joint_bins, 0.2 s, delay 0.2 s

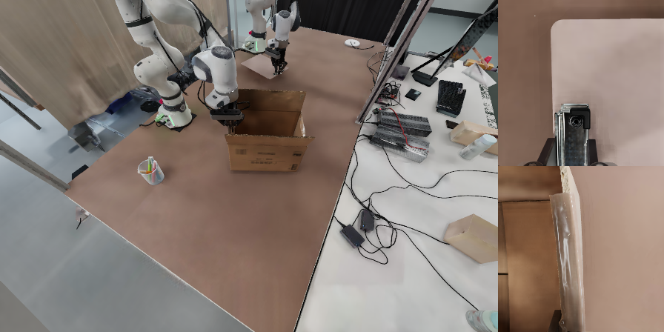R joints -9 -11 0 -146 1 135 53, 435 -599 187, 0 0 -100, -89 -46 0, 8. L joints -25 15 -21 -137 11 150 52, 342 164 68, 0 -1 -100, -96 29 0, 26. Camera 846 -1152 849, -29 50 -82, 87 49 -1

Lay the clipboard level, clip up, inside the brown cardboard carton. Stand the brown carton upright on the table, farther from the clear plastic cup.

128 127 128 129 128 126 128 0 128 128 128 128 128 128 128 0
